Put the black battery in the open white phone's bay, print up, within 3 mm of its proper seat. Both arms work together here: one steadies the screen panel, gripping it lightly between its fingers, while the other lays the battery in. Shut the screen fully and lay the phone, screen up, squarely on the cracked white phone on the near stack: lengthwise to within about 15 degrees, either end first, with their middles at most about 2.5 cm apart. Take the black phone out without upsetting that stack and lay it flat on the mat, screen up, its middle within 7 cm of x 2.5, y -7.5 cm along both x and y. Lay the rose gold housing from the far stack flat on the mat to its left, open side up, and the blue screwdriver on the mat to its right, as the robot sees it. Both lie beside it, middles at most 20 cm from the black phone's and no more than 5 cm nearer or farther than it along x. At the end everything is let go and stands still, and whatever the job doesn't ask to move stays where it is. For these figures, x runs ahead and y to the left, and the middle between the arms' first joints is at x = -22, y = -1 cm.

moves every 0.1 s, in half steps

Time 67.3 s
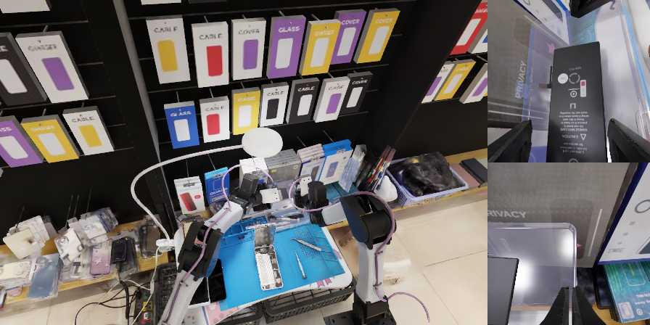C548 R554741423474551582595499531001 L523737417562554557525555420054

R502498500494502499500 L496510501465500476500
L496512499463498476500
R502498498 L496512499461498476500
R502496498 L496514497461498476500
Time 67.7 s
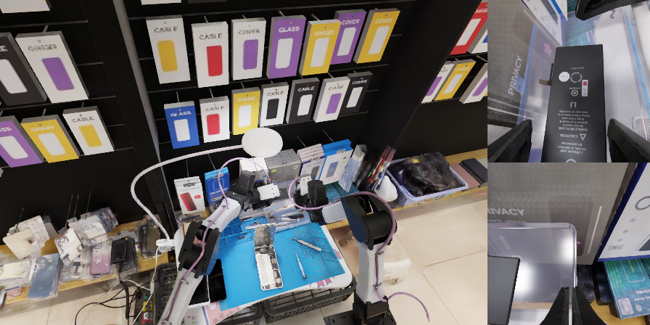C548 R554741423475553581595499530001 L523739418568555549531540413054

L497510495471498481500
R500496500 L497508493480500489500
R500496502 L497506493485500494500
R500496502 L497506495488500496500
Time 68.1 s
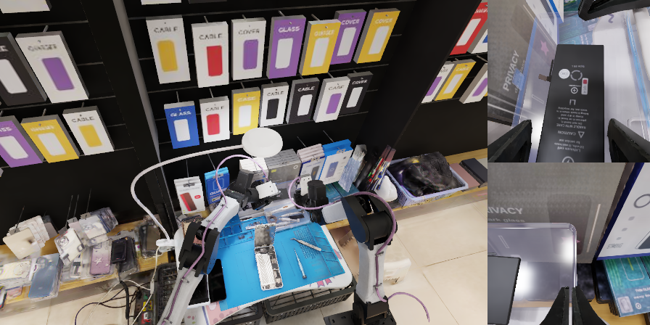C548 R555741423476554581596499530001 L523740418570555546533532411054

R500496502 L499504496490500496500
R498496502 L499504496492500497500
R498496502 L498504498494500497500
R500496502
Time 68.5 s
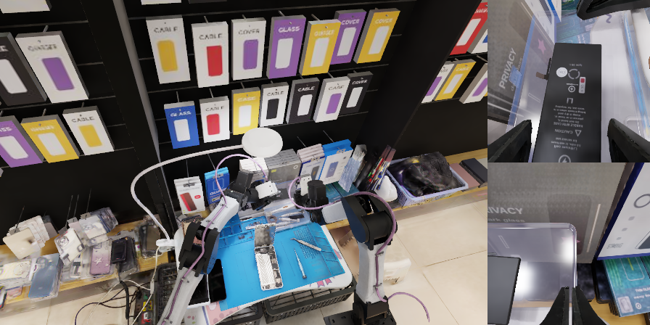C548 R555741423476554581596499530001 L523740417570556544533529410054

R500496502
R500496502
hold
R500496502
R500496502
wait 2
L500500500500500500508
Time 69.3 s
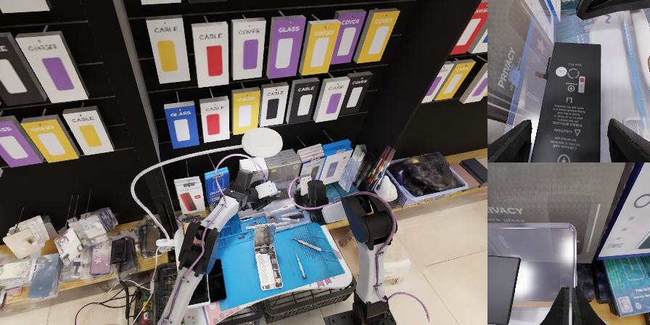C548 R555741423476554581596499530001 L523740417571556543533528410056

L500500500500500500508
L500500500500500500505
hold
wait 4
R498494500508500501500 L500502500
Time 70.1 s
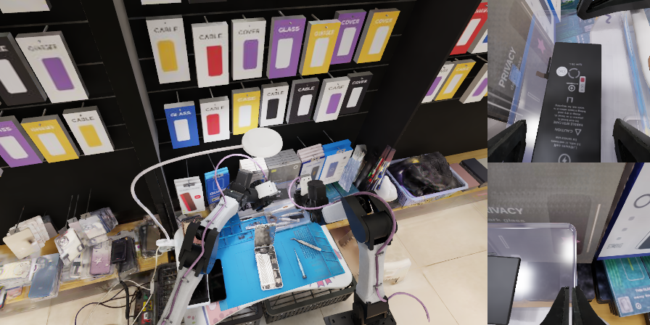C548 R555741423476553581596499530001 L522740417571556543534528410062

R498492500514500504500
R500492500512500504500
R499494504508500501500 L498504502
R497496504 L497504504
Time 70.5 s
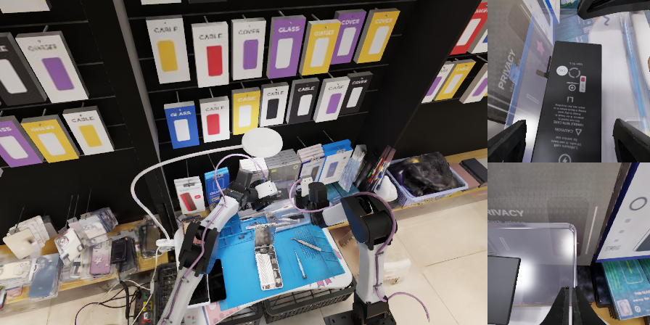C548 R555741422475550583596499529001 L523740417571555543533527410062

R497498504 L497504504
R499498506 L498504502
R497498506 L496506501
R497498506 L496506501
R497498504 L498506502
R499498506 L498506502
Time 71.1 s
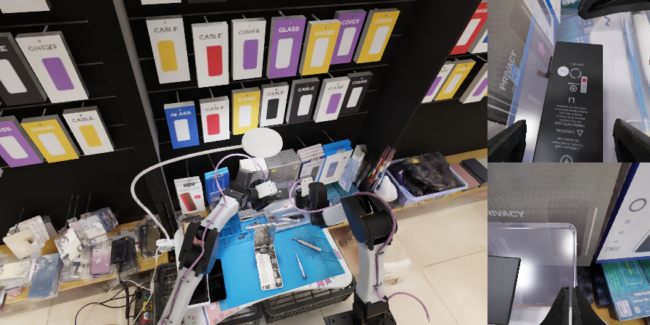C548 R555740423475550583596498529001 L523740418571555543533528410062

R499498504 L498506500
L498506500
L498506498
L498506498
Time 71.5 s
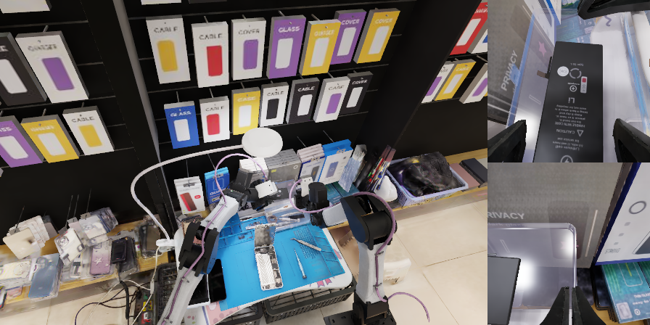C548 R555740423475549584596498529001 L523740418571555543533528410062

L498506498
L498506498
L498506498500500500492
L498506498500500500492
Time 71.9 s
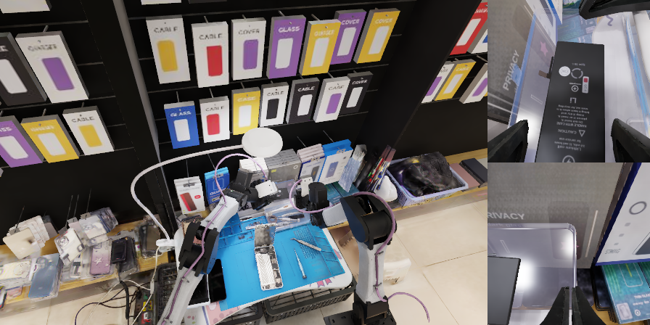C548 R555740423475549584596498530001 L523740418571555544533529410057

L498506498498500502484
L499506494496500501484
L499506494496500501484
L499506496496500501484
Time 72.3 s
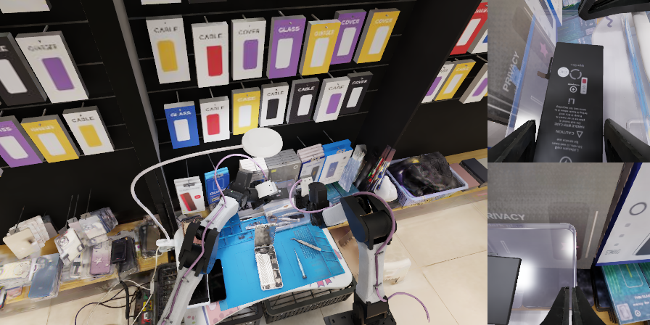C548 R555740423475549584595498530001 L523740418572554544533529410048

L499506496496500501492
L499506496496500501492
L499504496498500502492
L499504496
L498504498
L498504498
L501504496
L498504498
L499504496
L498504498
L500504498
L498504498
L500504498
L498504498
hold
R500506502490500498500 L497474491
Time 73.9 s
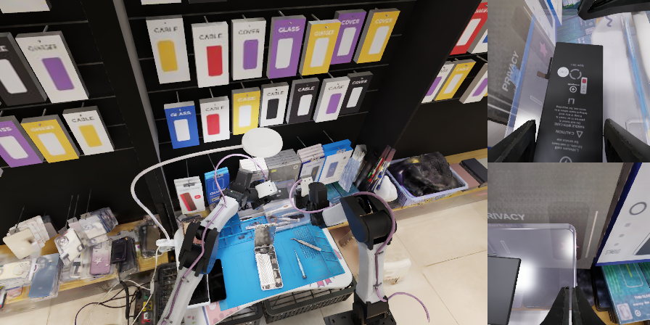C548 R555740423475549584596498529001 L523740418572554544533528410048

R500508502483500495500 L496444487
R500510502481500495500 L494432487
R500512500475500492500 L497408491
R505516495467500489500 L499384496511500496490
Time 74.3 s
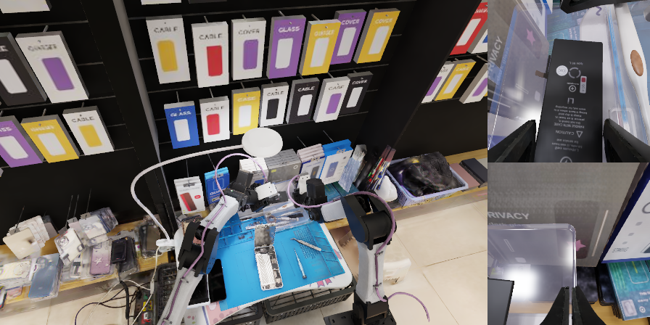C548 R553741424474556579595500531001 L522741414569561540533523408048

R507520493461502488500 L498366500515500492490
R508522489457502487500 L493350503518500491490
R510518487467504489500 L495352507518502489490
R512522486467504489500 L493338505520502487490
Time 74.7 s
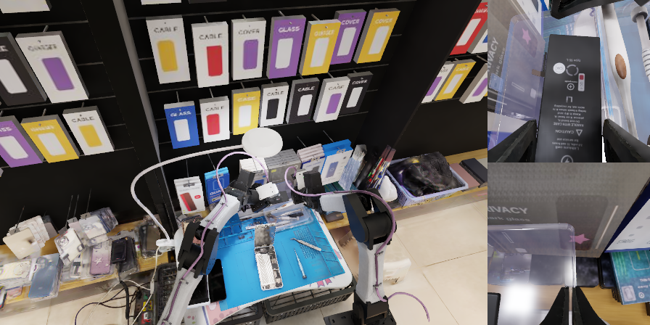C548 R552742425476568569594500533001 L521739411566565538533520408047

R512522486475506492500 L493348509521502485490
R512522486481504493500 L502346523529504482490
R512524486487504494500 L516352529536504479490
R512524486489504494500 L523354532538506480490
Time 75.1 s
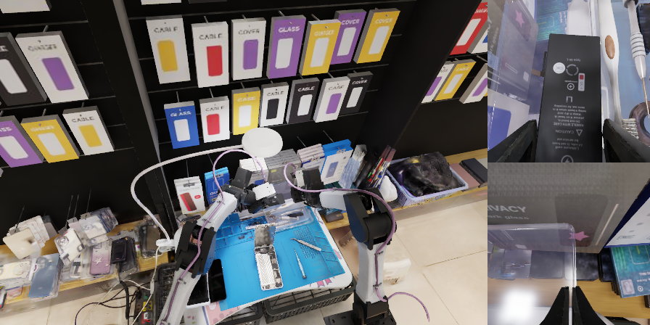C548 R552741425477571566595501533001 L517739409564569535534515407047

R512524486489504494500 L525352534538506480490
R512524486489504494500 L525352534540506478490
R510524487489504494500 L525354534540506478490
R510526487481502493500 L522346528538506480490
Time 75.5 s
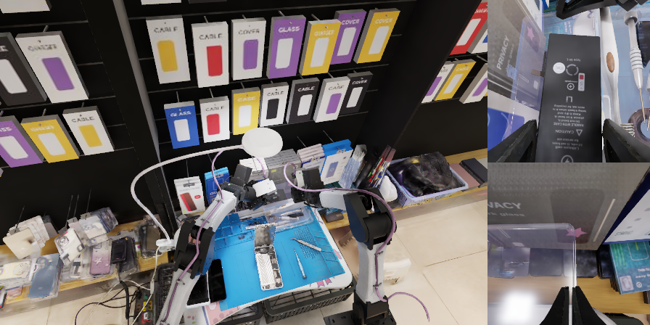C548 R553742424478573565595501531001 L518730410566565538534520408047

R506530489471500489500 L512368516529506482490
R506530489463500488500 L499404506520504489490
R506528485461500488500 L487470506513504492490
R507528483461500488500 L476524508509502495490
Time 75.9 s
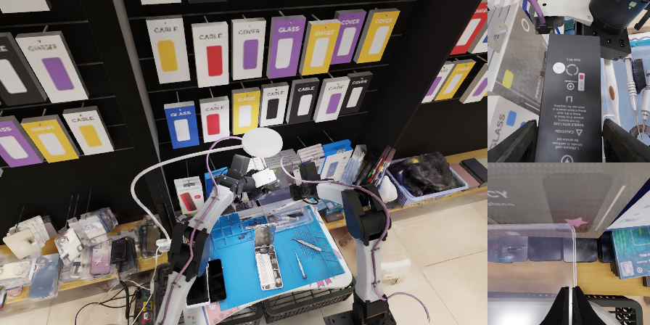C548 R553745425482583553595501531001 L518715410570558543534526410047

R507528481459500487500 L480544509
R507528479459498487500 L492534513505502497490
R508524477469498489514 L506504515509502495490
R508520475479498493513 L512494514511504494490
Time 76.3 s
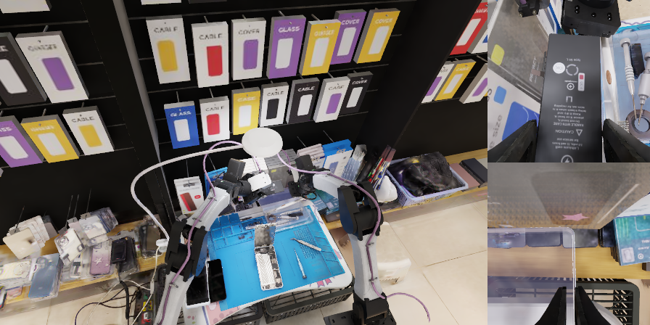C548 R553746426486590541596501530009 L514721410569559542534524409047

R508518473485498494509 L512496514511504496490
R507526467485496496500 L512498514511504496490
R507528467485496496500 L510500512509502495490
R505528468485494496500 L509504509
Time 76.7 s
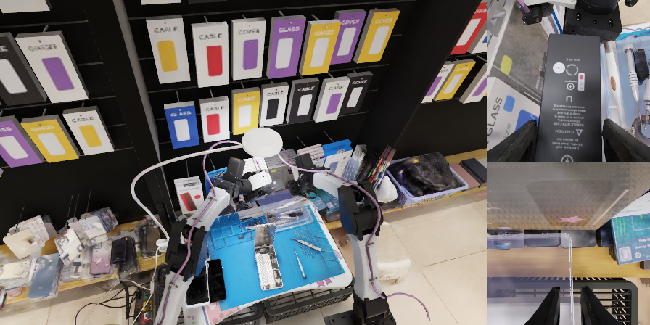C548 R553745426487591540596501528014 L515719412571556544534528410047

R505502468486494496500 L505510505
R504474472490494498500 L502518500
R500452478498480500505 L500522498
R494430487508466503505 L499522496493500503490
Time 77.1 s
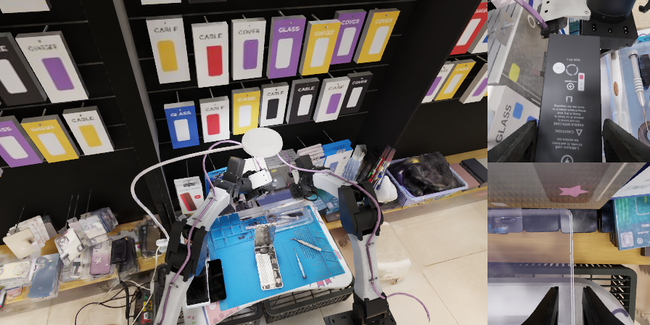C548 R555746421488593534595501531017 L516717412571554545534530411047

R489418494517454507508 L499524496493500503490
R485418496521446509506 L499524496493500503490
R483434491521442509508 L499518496493500503490
R480448489521440509506 L499510496
